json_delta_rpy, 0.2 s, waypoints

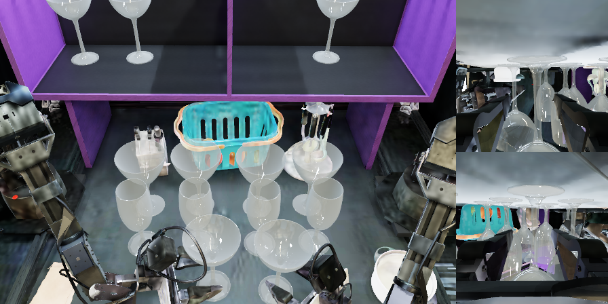R -223 -102 61, 71 66 -26, -69 73 -2, 52. L -220 32 53, 28 -92 -27, 96 29 2, 52. Camera -635 2 745, 75 0 -66, 1 -100 1

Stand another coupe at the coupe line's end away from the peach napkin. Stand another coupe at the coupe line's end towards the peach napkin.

{"right": {"position": {"x": -3.1, "y": -4.8, "z": 2.4}, "rotation": {"roll": -0.1, "pitch": -0.1, "yaw": -0.2}}, "left": {"position": {"x": 0.9, "y": 5.3, "z": 3.1}, "rotation": {"roll": -0.1, "pitch": 0.0, "yaw": 0.1}, "grip": 0.86}}
